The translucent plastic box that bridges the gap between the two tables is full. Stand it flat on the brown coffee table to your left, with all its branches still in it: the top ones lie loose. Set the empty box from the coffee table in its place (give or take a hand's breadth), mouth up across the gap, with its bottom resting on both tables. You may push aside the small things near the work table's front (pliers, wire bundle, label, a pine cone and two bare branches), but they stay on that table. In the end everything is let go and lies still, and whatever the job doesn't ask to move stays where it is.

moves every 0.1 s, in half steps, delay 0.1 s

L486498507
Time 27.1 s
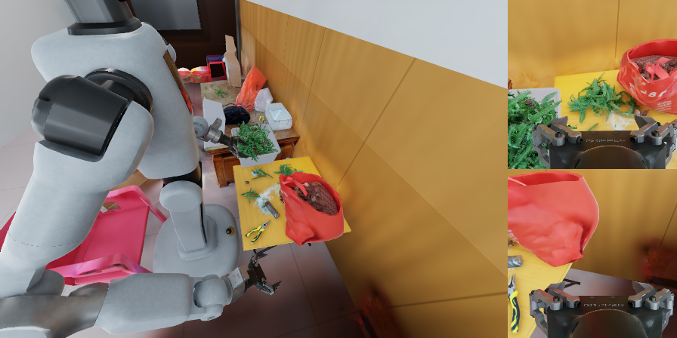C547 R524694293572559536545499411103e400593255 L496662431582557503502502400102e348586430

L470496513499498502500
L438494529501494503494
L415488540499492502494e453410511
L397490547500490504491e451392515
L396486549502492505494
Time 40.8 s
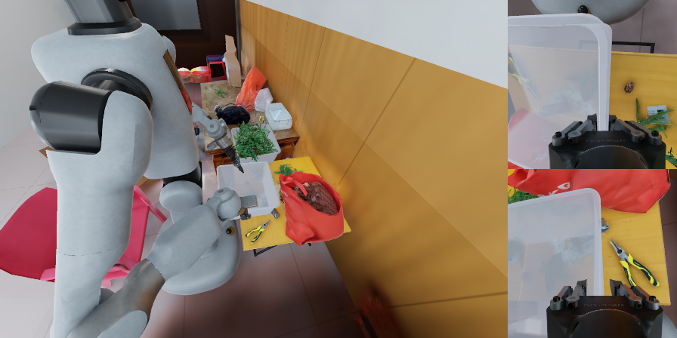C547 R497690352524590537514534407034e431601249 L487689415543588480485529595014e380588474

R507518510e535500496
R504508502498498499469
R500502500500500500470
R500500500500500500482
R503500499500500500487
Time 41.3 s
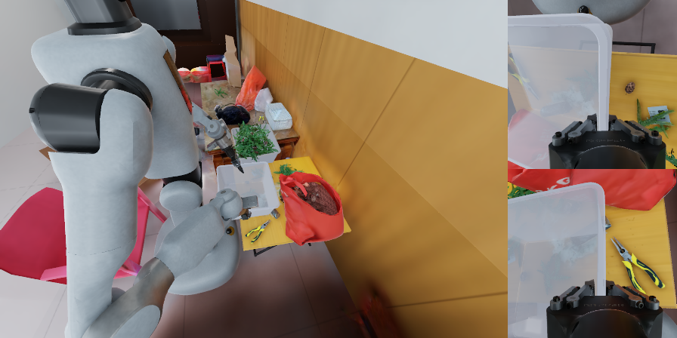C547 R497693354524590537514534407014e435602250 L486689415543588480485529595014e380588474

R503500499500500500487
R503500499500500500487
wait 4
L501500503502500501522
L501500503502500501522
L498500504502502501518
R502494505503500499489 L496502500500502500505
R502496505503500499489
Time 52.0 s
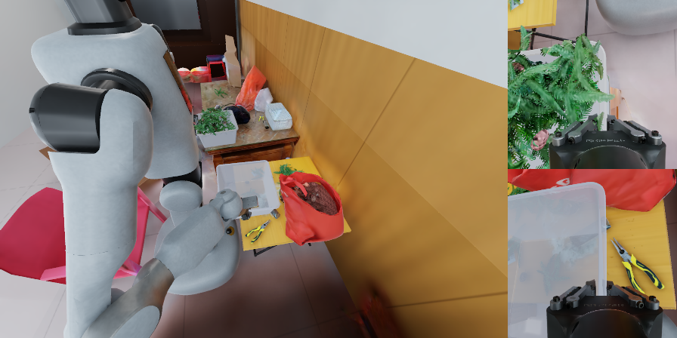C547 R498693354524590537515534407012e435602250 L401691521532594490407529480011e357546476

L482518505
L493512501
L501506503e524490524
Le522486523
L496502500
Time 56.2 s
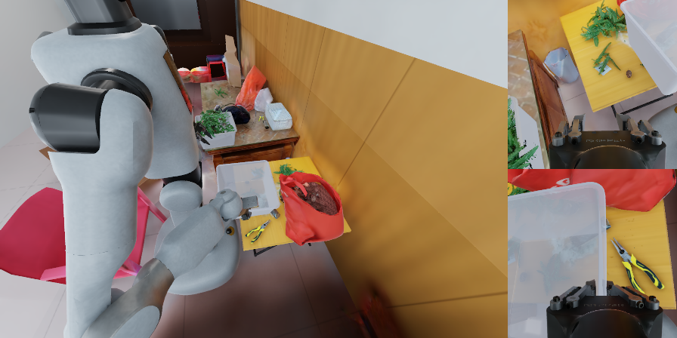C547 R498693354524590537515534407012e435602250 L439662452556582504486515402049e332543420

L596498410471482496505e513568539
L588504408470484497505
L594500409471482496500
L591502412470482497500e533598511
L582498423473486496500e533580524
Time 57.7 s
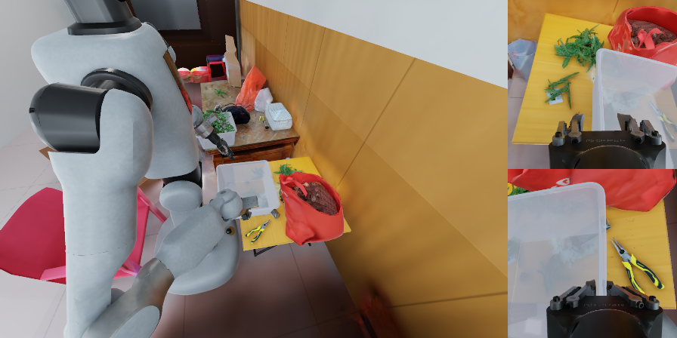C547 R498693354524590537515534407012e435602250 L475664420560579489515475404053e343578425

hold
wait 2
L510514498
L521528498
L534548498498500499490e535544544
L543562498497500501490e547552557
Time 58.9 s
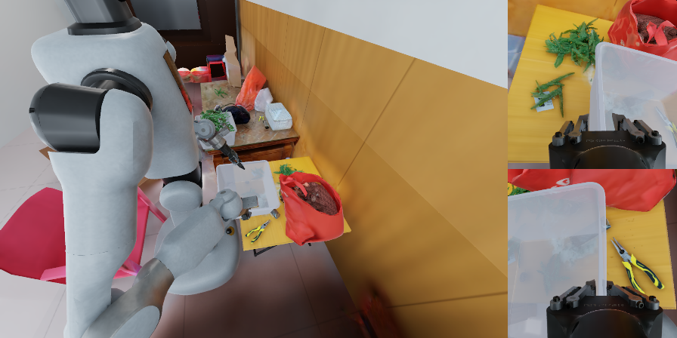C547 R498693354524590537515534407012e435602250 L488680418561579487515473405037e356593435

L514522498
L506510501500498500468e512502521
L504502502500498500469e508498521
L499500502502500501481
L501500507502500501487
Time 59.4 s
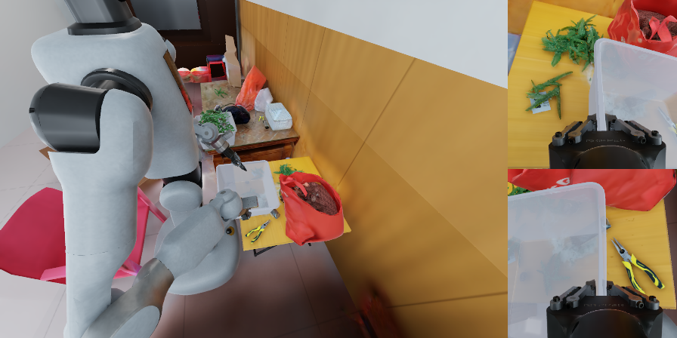C547 R498693354524590537515534407012e435602250 L491685416560579487515473405014e361596441

L501500507502500501487
L501500507502500501487
L501500507
L502500505
L502500505
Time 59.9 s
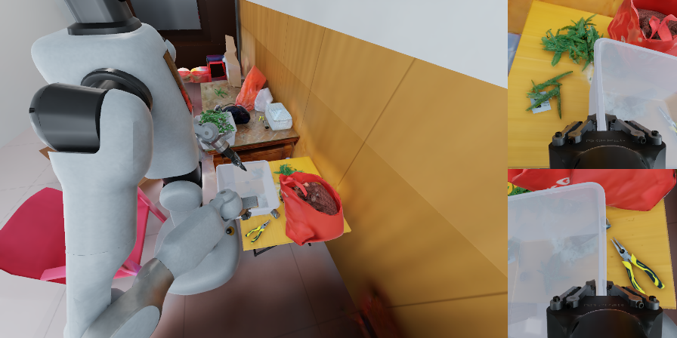C547 R498693354524590537515534407012e435602250 L491685416560579487514473405014e361596441

L500500504
L500500504
L500500504
L500500504
L500500504
R500500500500500500525 L500500504
R500500500500500500525 L500500504
R501502498500500500519
R501502498499500502505 L502496490
L502496490
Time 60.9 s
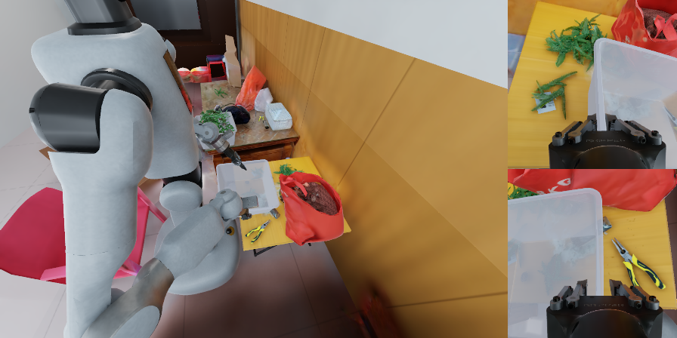C547 R498693354524589538515535407034e435602250 L491686419559580489515475404014e361596441

L501496494
L502496496
R491470487500500500507 L502498496
R481436474500500500507
R473408463500500500507 Le506492531
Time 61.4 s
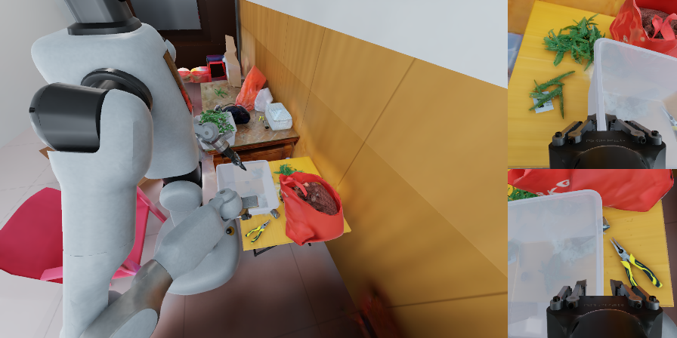C547 R497690352524590537514534407039e435599247 L490686418559580488515474404014e361596442

R469396462e509422432 Le510490540
R478412442501498498517e521396421 L498498519501500498490
R488434422501498498516 L493494530497498497490
R494460412500500500526 L481492570499498493490e490444570
R498474413498498499519 L475490598497500492490e486426584
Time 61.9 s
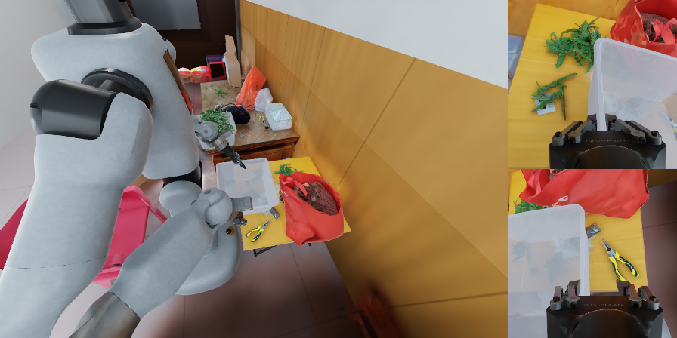C547 R492670337524589538514536407060e438577230 L490684421562577486514472405014e360592448

R497486435497498501517 L467494619499500493490
R495492458497498501508 L469490620497498492490
R495496482 L476492619498498495490
R495500496 L489490620500496496490
R497498503 L506488617500496496490
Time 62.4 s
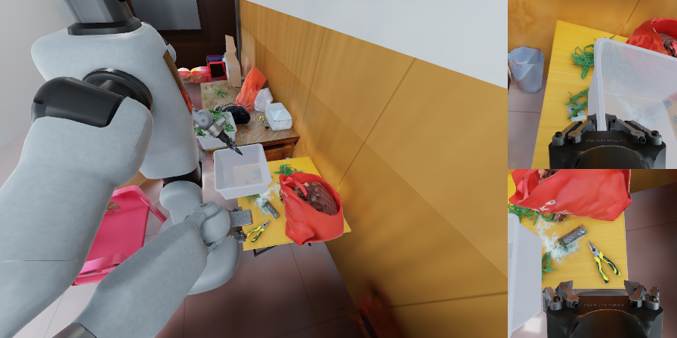C547 R493667325524590537514534407079e444557223 L484680448568572483511467406014e357576462

R497498503 L516490615
L533488614
L547486614
L562484610505498503490
L569484609506498505490
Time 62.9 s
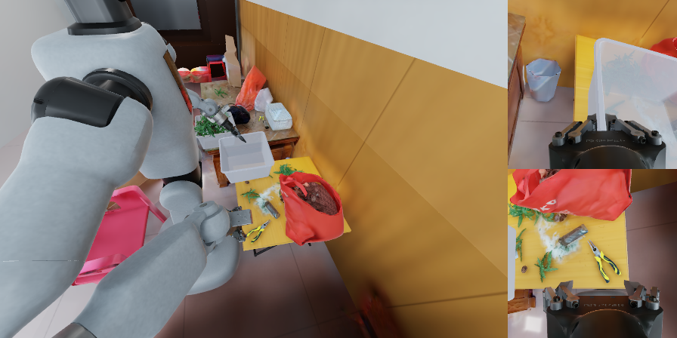C547 R492667325524590537514535407079e444557223 L491676474568571483511467406014e364573472

L577480606505498504490
L574484607505498504490
L572486608505496504490
L573484610506496505490e590474563
L573482610506496505490e593468560
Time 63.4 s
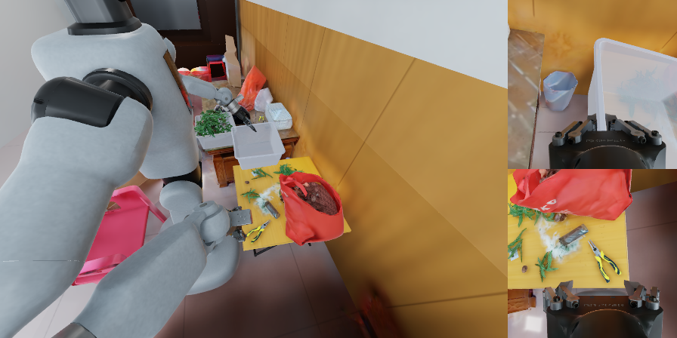C547 R492667325524590537514535407079e444557223 L509672497565574484512469406014e382575484

L570482616506498505490
L546504605508496506490
L528520603512492503490
L503542585512492503490e541504508
L487556576514492504490e529504504
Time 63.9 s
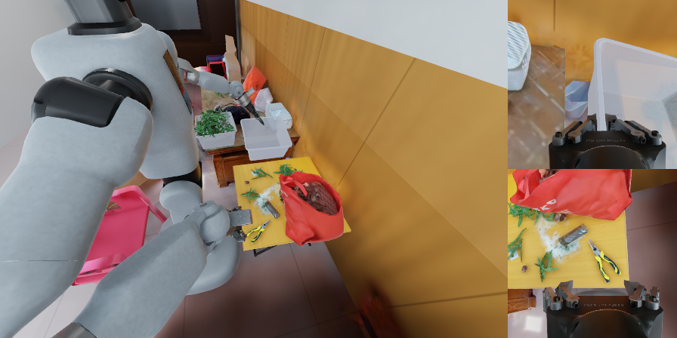C547 R492667325524590537514535407079e444557223 L521673516562577487513474404014e400575491

L479558570514492504490
L482552562513492501490
L487538547509494500490
L491524538507494499490
L498510534505494498490
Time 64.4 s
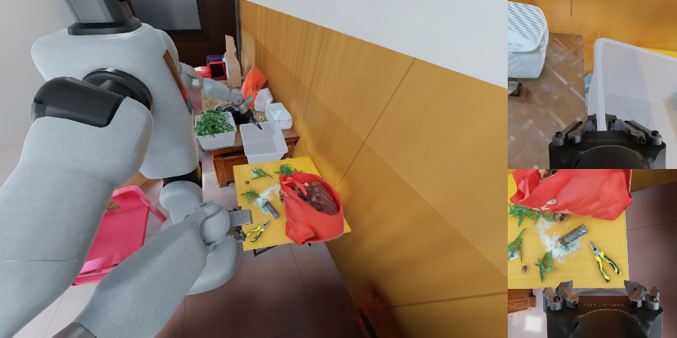C547 R492667325524590537514535407079e444557223 L518688525560580495516481403014e405581489

L499502530504496500490
L499494530
L500488529505496498490
L498490528505496498490
L501488527
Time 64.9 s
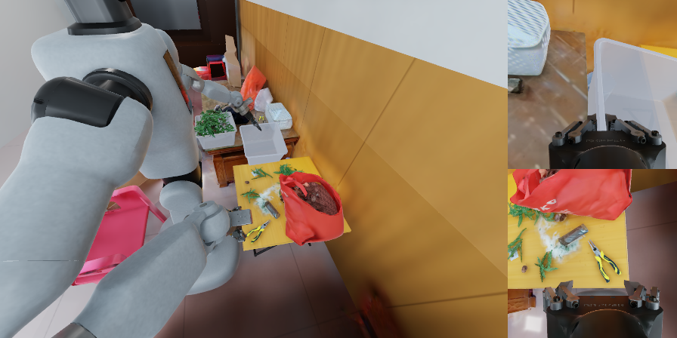C547 R492667325524590537514535407079e444557223 L517692526560580496516482403014e407583488

L503486528
L499490522
L499496513
L500498504
L500498504
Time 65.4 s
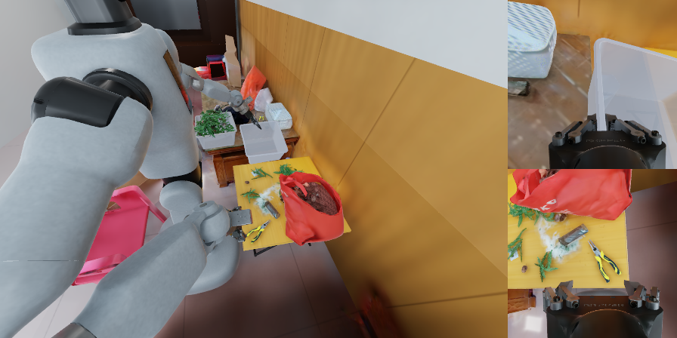C547 R492667325524590537514535407079e444557223 L518690529561579498518484403014e406582489

L500498504
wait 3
L500506500
L500510500502498501490
L497516497503498503490
L500518491503500503490
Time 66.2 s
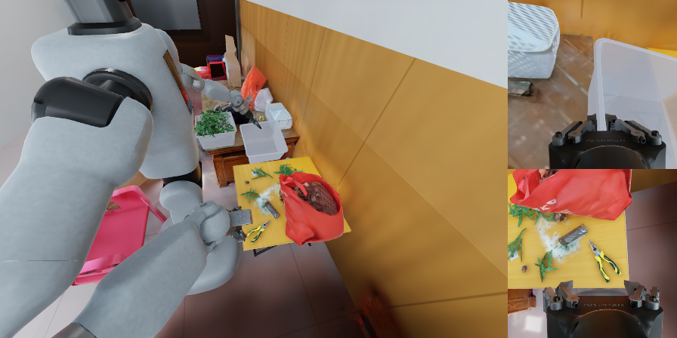C547 R492667325524590537514535407079e444557223 L518691530561579499519485403014e407582489

L498518490
L496518489503502503490
L494514495
L494510493
L495510491
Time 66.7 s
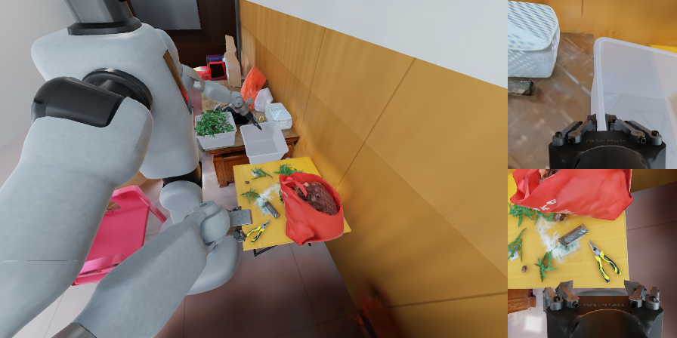C547 R492667325524590537514535407079e444557223 L518693530560580502519488403014e407583488

L495508491
L495508491
L497508492
L496506494
L497504497
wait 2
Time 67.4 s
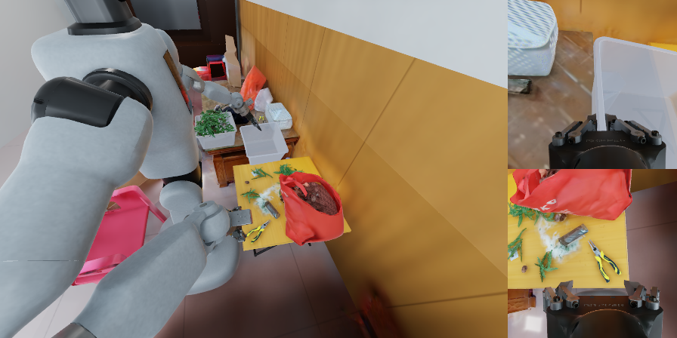C547 R492667325524590537514535407079e444557223 L517694529559580501518488402014e407583488

hold
L499500502
L500500504
L499500506
L498498508
L498498508500498500522
L499498506500498500522
L501496507500498500518
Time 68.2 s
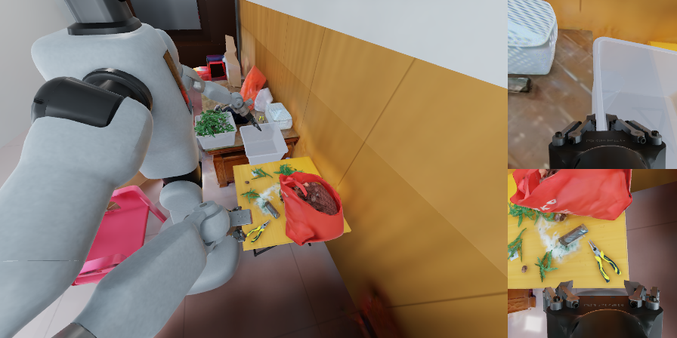C547 R492667325524590537514535407079e444557223 L517694529559581501518487403023e408584488

L501496507500500500505
L501496507
L497500505
hold
L493490501
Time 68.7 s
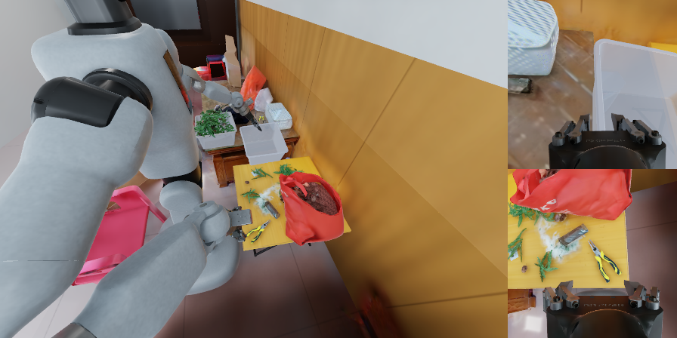C547 R492667325524590537514535407079e444557223 L517694530559581501519487403034e408583488

L484480501
L471454500
L459438494
L458426492501502498509
L465422486501502498509
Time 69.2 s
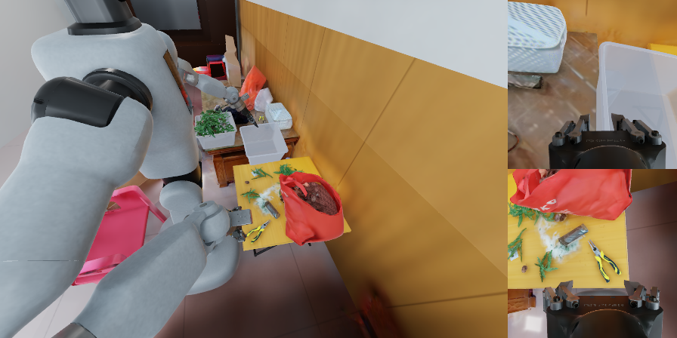C547 R492667325524590537514535407079e444557223 L510686531559581502520487403034e400575491

L475416487500504500526
L484412486500504500522e487386527
L492422490500502500527e486414516
L494438484500504500517
L493458490498502499514
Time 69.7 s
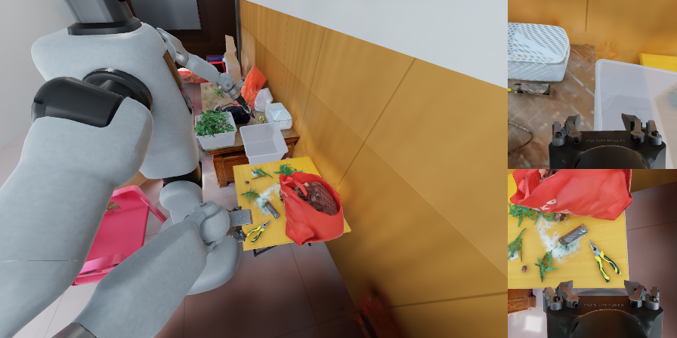C547 R492667325524590537514535407079e444557223 L503663530559581502519488403070e392550497

L499472493498500499507
L503486495
L503496495
hold
hold
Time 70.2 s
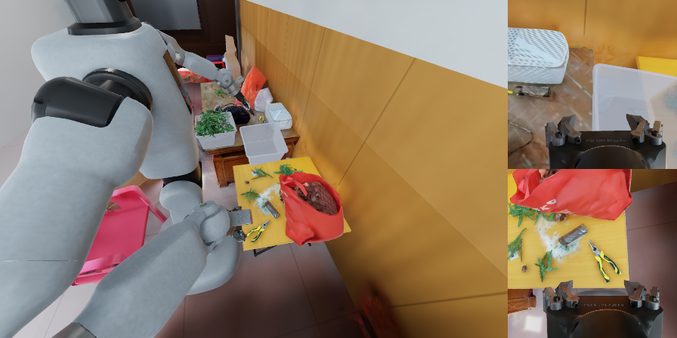C547 R492667325524590537514535407079e444557223 L503659530559581501519488403080e388550496

hold
hold
hold
hold
hold
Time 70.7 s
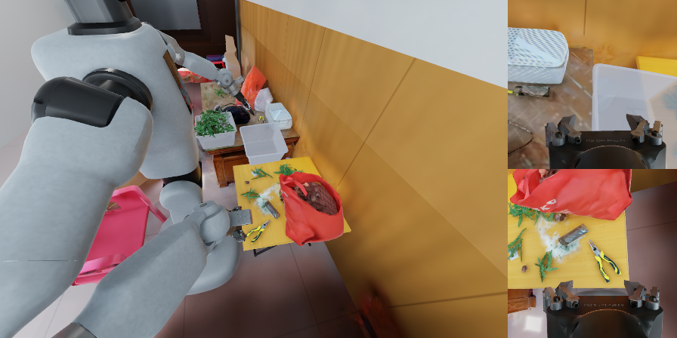C547 R492667325524590537514535407079e444557223 L503659530559581501519487403080e388550496

hold
hold
hold
hold
hold
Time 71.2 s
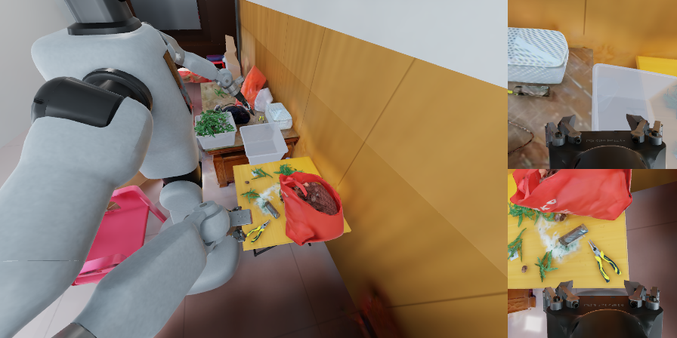C547 R492667325524590537514535407079e444557223 L503659530559581501519487403080e387550496

done
